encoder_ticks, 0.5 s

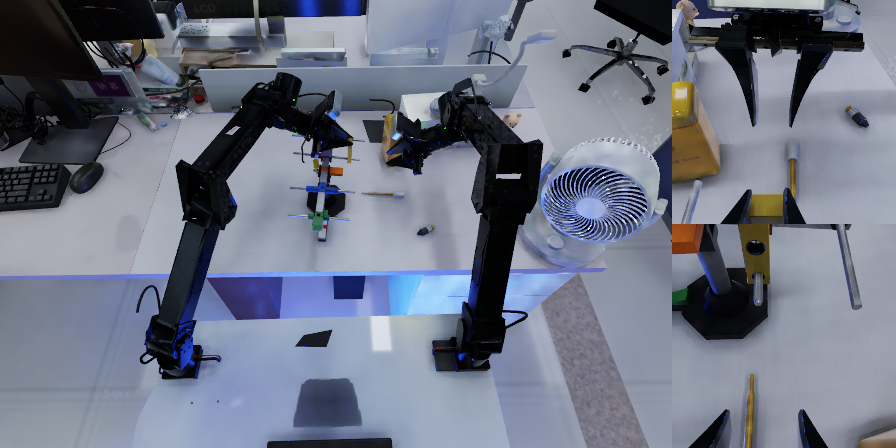R joints -1 122 103 -57 -52 -76, 459 -174 129, 13 78 -62, 99 -15 1, 33. L joints -23 146 146 -55 61 53, 467 -64 184, -11 -91 -39, -99 12 1, 15. Camera -195 -25 835, 54 0 -84, -3 -100 -1
2034,3436,3224,1401,1455,1183,33,1789,3707,3708,1426,2737,2651,15

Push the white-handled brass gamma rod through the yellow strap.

1982,3444,3161,1375,1524,1068,36,1788,3707,3708,1426,2735,2651,0
